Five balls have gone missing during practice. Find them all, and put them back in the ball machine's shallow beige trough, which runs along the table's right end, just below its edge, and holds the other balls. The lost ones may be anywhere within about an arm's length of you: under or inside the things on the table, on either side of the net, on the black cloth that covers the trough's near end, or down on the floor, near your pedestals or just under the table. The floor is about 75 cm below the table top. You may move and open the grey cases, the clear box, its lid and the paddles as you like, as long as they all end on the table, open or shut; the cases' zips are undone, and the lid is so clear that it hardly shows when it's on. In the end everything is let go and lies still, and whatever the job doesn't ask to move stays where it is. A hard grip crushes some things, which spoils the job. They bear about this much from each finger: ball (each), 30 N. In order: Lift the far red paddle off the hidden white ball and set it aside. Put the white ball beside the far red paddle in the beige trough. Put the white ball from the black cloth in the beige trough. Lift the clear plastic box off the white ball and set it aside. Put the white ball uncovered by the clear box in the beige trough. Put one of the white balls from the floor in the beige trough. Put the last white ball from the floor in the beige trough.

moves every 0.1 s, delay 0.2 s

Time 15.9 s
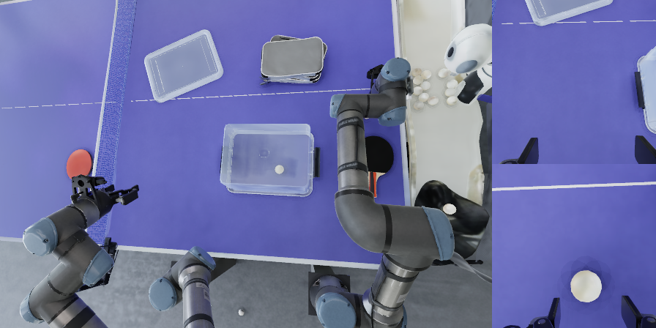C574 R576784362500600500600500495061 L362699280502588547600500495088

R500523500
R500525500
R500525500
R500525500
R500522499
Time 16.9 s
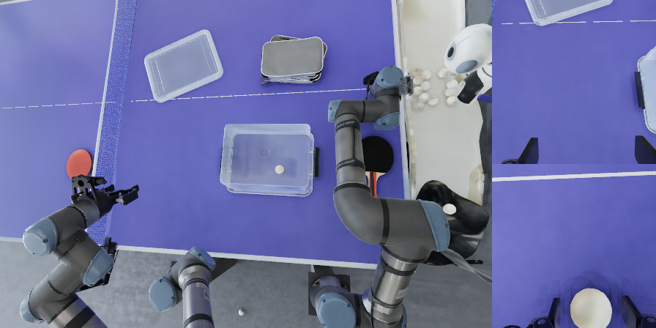C574 R576796362500600500600500495061 L362699280502588547600500495088

R500502499500500500491
hold
hold
hold
hold
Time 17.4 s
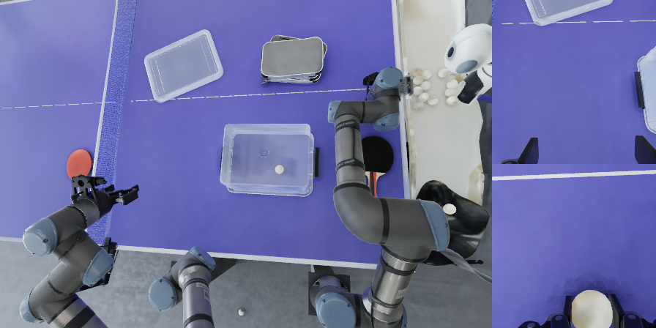C574 R576797362500600500600500495038 L362699280502588547600500495088

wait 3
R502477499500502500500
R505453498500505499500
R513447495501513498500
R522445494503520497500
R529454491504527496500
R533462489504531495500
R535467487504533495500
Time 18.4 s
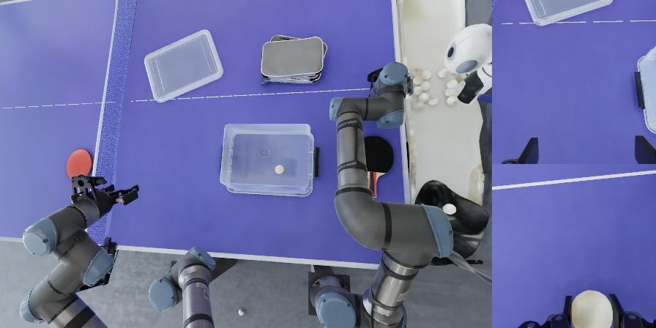C574 R578787361501600500599499487038 L362699280502588547600500495088

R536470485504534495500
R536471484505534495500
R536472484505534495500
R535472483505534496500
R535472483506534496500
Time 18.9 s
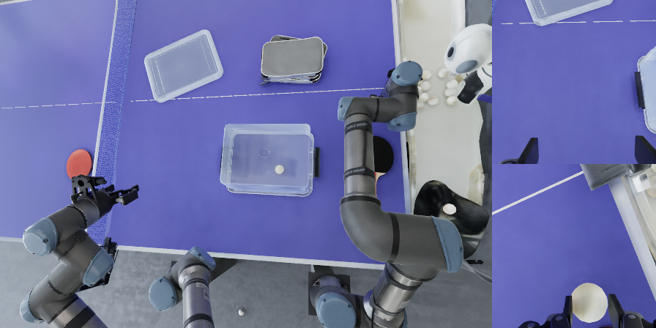C574 R588778357507600502589495455038 L362699280502588547600500495088

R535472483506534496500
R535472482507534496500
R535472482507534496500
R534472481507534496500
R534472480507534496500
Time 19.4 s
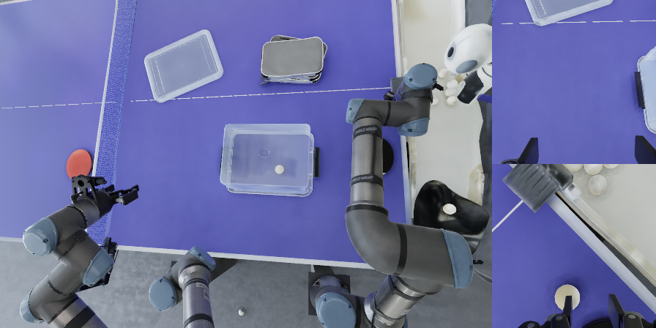C574 R598771352512599504567495426038 L362699280502588547600500495088

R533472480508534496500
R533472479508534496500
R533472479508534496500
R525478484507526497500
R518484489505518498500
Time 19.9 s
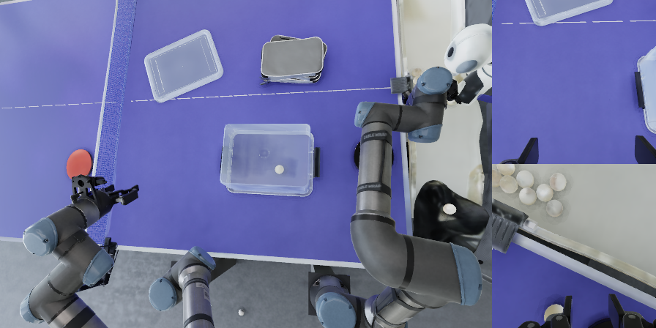C574 R608763346518598506538499407038 L362699280502588547600500495088

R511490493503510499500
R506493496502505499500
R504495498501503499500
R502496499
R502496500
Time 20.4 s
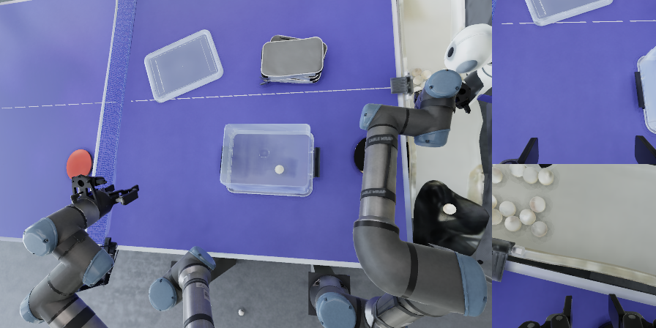C574 R612760343521597507520502402038 L362699280502588547600500495088

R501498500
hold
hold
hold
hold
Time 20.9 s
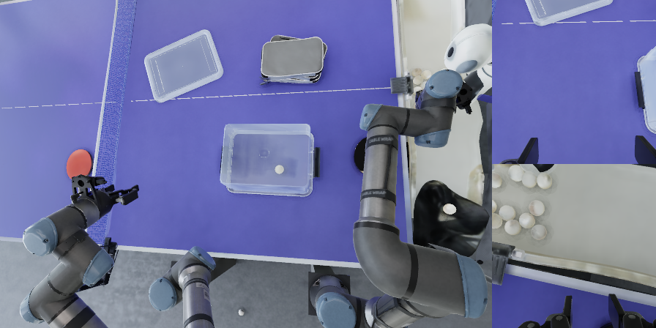C574 R613759342522597507519503402038 L362699280502588547600500495088

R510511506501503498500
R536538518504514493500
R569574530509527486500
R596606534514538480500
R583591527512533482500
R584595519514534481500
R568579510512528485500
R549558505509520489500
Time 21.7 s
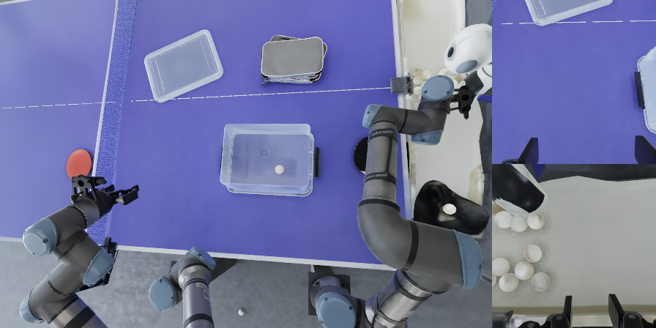C574 R632778350538592508494511401038 L362699280502588547600500495088

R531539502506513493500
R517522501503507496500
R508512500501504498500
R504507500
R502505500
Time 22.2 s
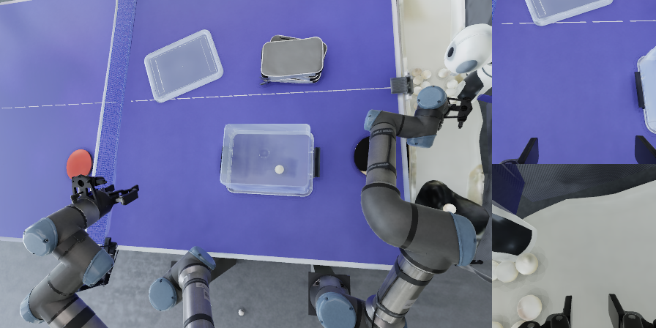C574 R646794352549587507476521405038 L362699280502588547600500495088

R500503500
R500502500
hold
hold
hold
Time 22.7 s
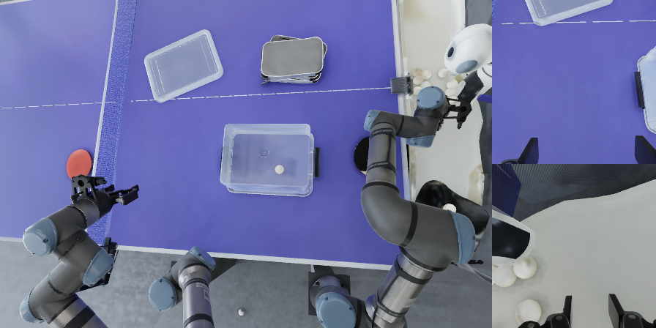C574 R647796352550586506475521406038 L362699280502588547600500495088

hold
R491498499498496503500
R470493496493489510500
R443485491487481518500
R419476483483473526500
R407470478482471529500
R416471477485474527500
R439477482490482519500
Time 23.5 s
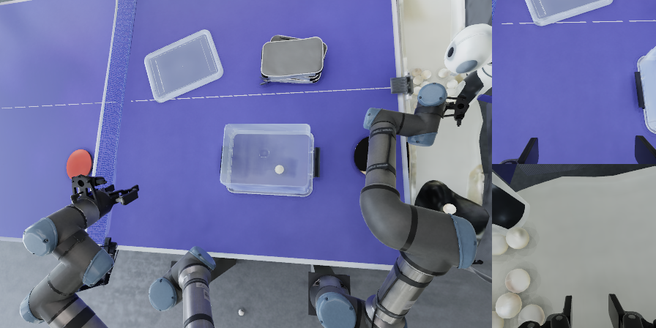C574 R636794350537593504486509401038 L362699280502588547600500495088

R461485488494489512500
R479491493497494506500
R489495497498497503500
R495497498
R497497499
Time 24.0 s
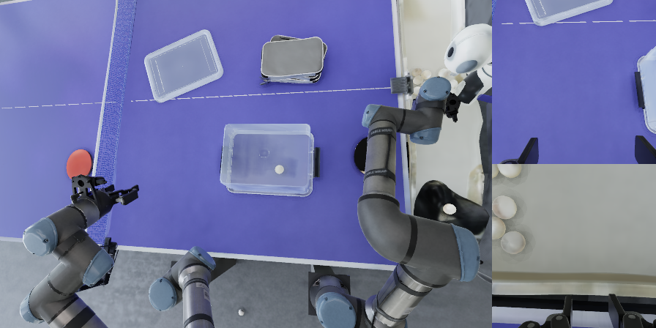C574 R619788345519598498503498400038 L362699280502588547600500495088

R499497500
R500497501
R500498501
hold
hold
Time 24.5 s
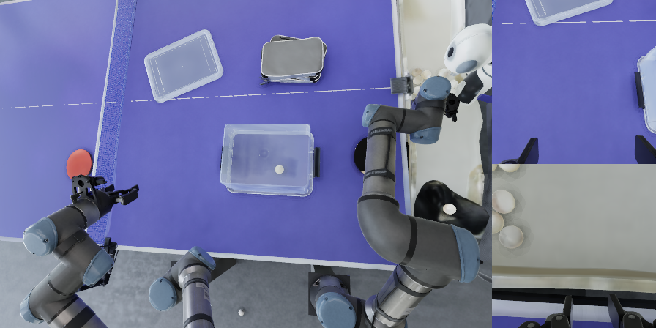C574 R618787345518598498505497400038 L362699280502588547600500495088

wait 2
R493500503500496501500
R472497508499487505500
R445492514498476511500
R421487518498466515500
R411484518498461517500
R420484515499465515500
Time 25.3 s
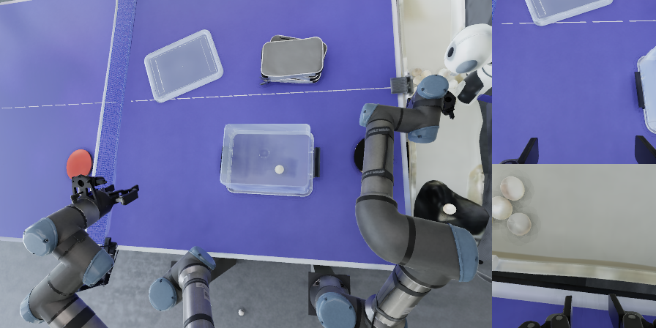C574 R612786347514599499514497401038 L362699280502588547600500495088

R442488510499475511500
R464493505499484507500
R481496502500492504500
R491498501500496502500
R495499500
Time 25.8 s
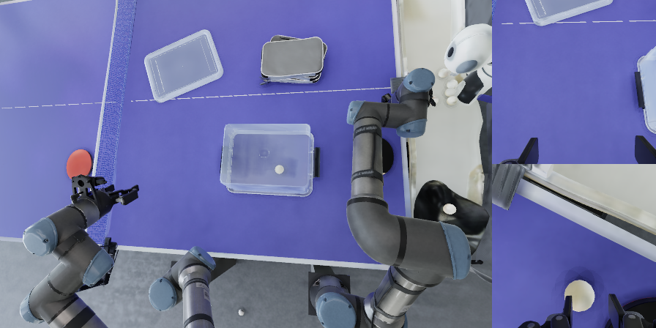C574 R591782351501600500544500410038 L362699280502588547600500495088

R498500500
hold
hold
hold
hold
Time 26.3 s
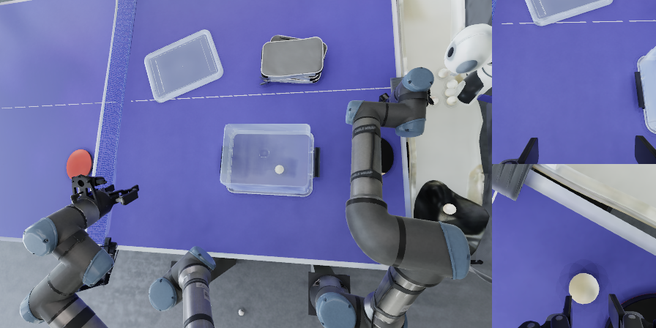C574 R590782352500600500546500411038 L362699280502588547600500495088

R499507500499500500517
R497513500500500500517
R496518501500500500517
R496518502500500500517
R497520502500500500511
R498522502500500500507
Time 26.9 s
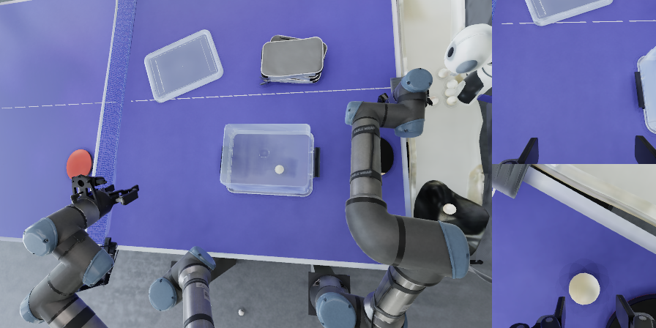C574 R589784351500600500546500411053 L362699280502588547600500495088

R498524501500500500507
R498526501500501500507
R498527501
R499527501
R499522501
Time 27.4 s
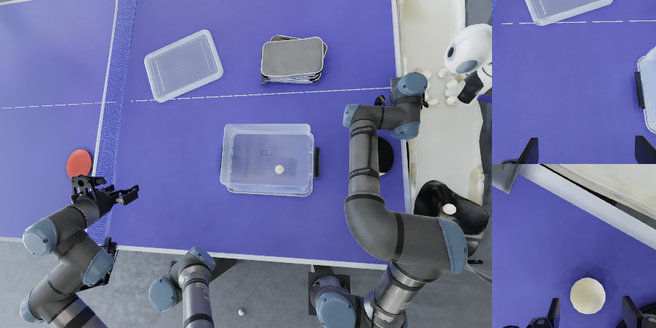C574 R588790352500600500546500411062 L362699280502588547600500495088

R499518500
R500516500
R500512500499500500476
R500509500499500500476
R500506500499500500476
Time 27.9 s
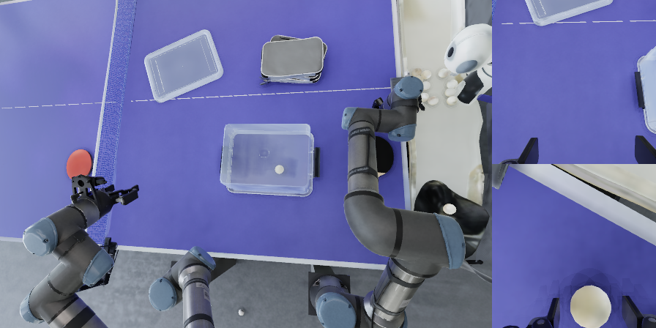C574 R588795352500600500546500411062 L362699280502588547600500495088

R500503501
R500502501500500499490
hold
hold
hold
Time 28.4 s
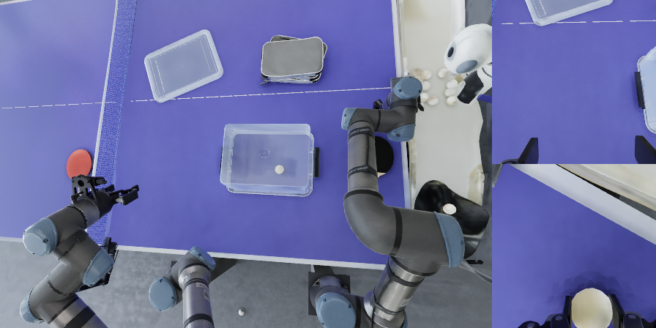C574 R588797352500600500546500411038 L362699280502588547600500495088

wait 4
R504477498500502500500
R508453496500503499500
R524441489502511497500
R541433484504518494500
R554437477505524491500
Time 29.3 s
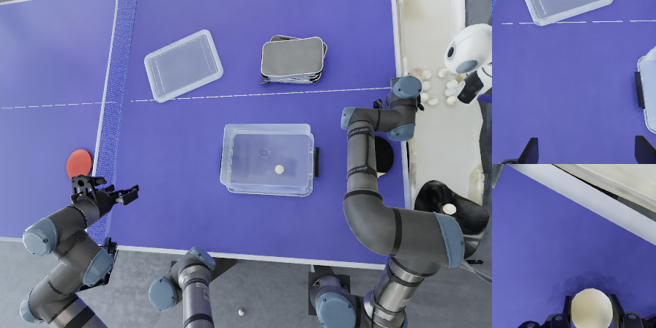C574 R589794352501600499545499411038 L362699280502588547600500495088

R562442472505529490500
R549457476504523492500
R535471482503516494500
R520482489502509497500
R511490494501505498500
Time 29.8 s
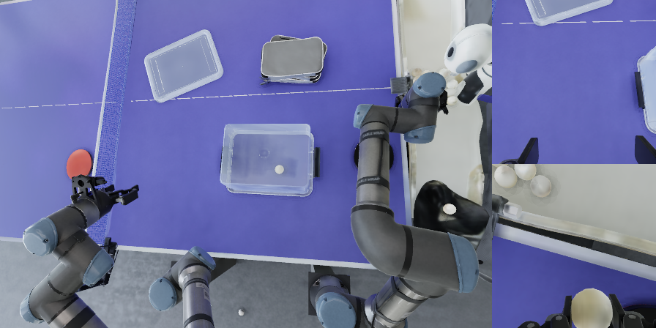C574 R603777346509600502524500403038 L362699280502588547600500495088

R505494496
R503496498
R502497498
R501498499
hold
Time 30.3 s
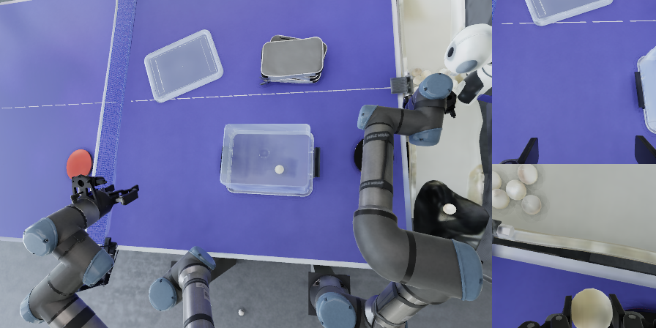C574 R606774344512599503518501402038 L362699280502588547600500495088

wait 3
R511508505501503497500
R542527516504513489500
R582549526509526479500
R615566530514537470500
R599556524513532474500
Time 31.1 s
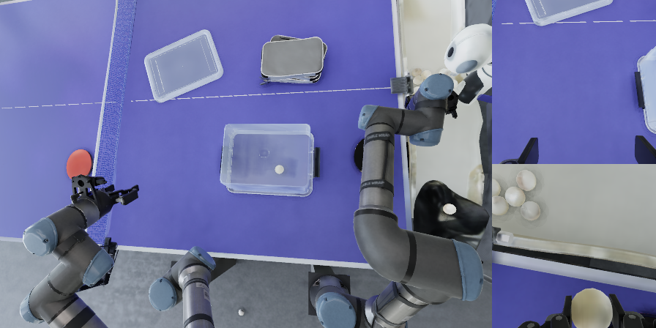C574 R610775345515599503514501401038 L362699280502588547600500495088

R601556518515534473500
R581544511513528478500
R559532506510520484500
R537521503507513490500
R520512501504507494500
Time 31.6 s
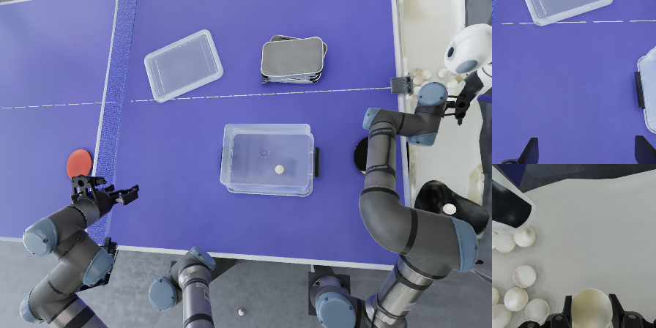C574 R639791351543590506483515403038 L362699280502588547600500495088

R510507501502504497500
R505504501
R503503501
R501502501
hold
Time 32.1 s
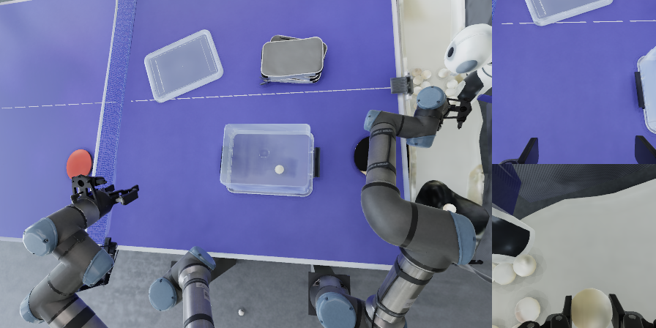C574 R646795352549587506475521405038 L362699280502588547600500495088

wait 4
R503504500
R507508500
R511512501
R515515501
R516517501
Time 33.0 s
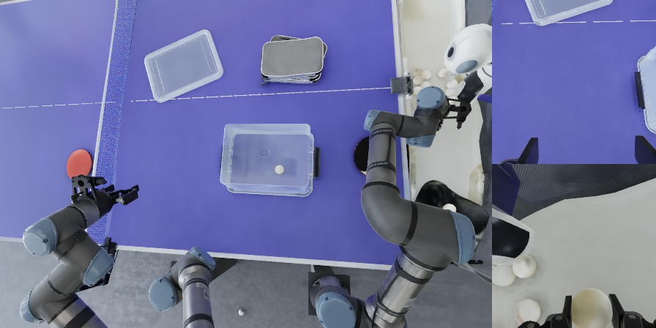C574 R647797352550587506475521405038 L362699280502588547600500495088

R517518501
R514514501
R513515501
R513515501
R514517501
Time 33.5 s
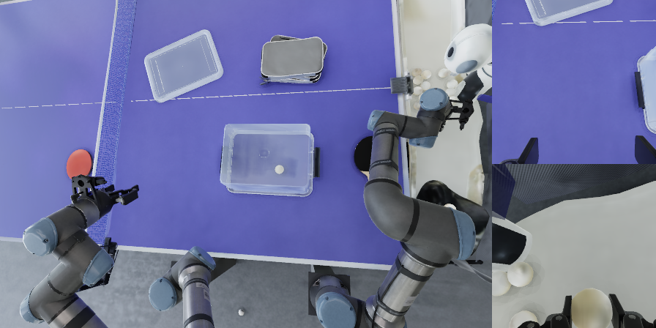C574 R652802352549587506475521405038 L362699280502588547600500495088

R515518501
R516519501
R516520501
R512515500
R512516500
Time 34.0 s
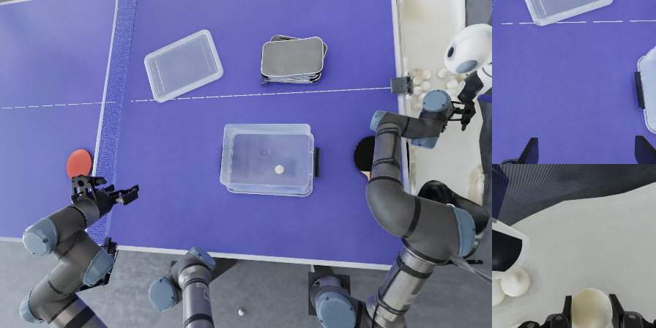C574 R656806353549587506475521405038 L362699280502588547600500495088

R511517500
R512518501
R513520501
R513521501
R513521501
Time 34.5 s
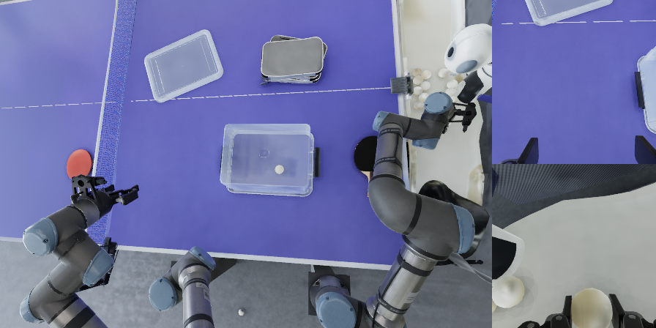C574 R659811353549587506475521405038 L362699280502588547600500495088

R510517501
R507511501500500500512
R505507500500500500512
R503503500500500500512
R502502500500500500511
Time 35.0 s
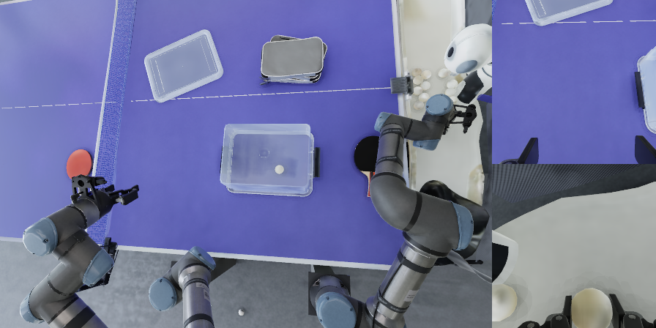C574 R662817353549587506475521405038 L362699280502588547600500495088

hold
hold
hold
hold
hold
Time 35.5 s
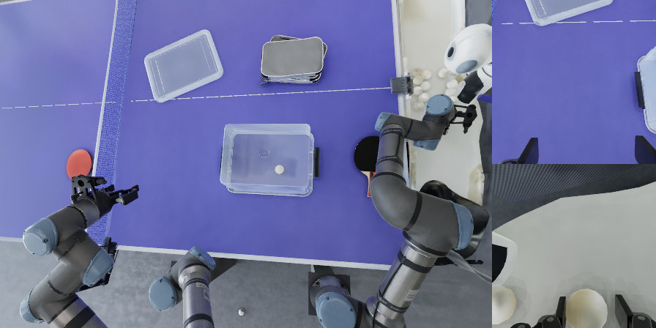C574 R663817353549587506475521405050 L362699280502588547600500495088

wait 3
R489481498
R478462497
R468444491500499501512
R461432487500499503512
R459431474499498507512
R459432463499498511512
R469449467499498510500
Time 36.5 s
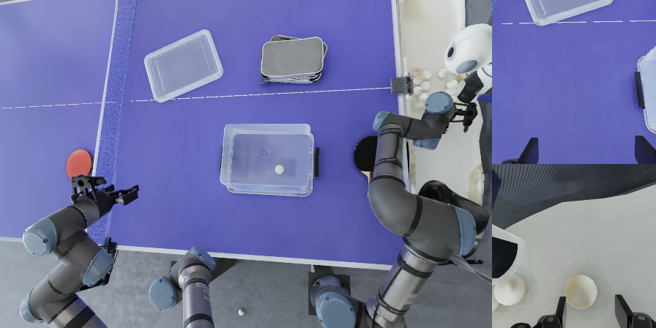C574 R657806352549587506475520405055 L362699280502588547600500495088

R478465475499499508500
R488480484500500505500
R494489491
R497494496
R499496498
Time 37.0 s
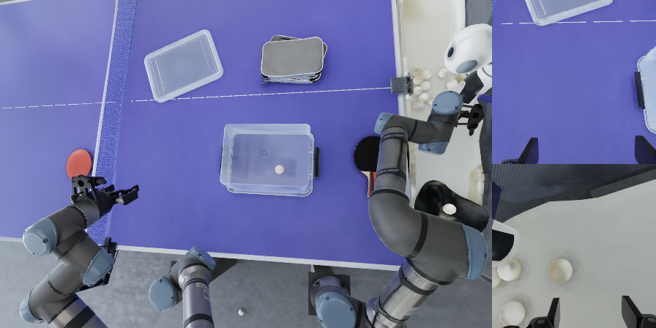C574 R648793344541591506475517405062 L362699280502588547600500495088

R500498499
hold
hold
hold
hold
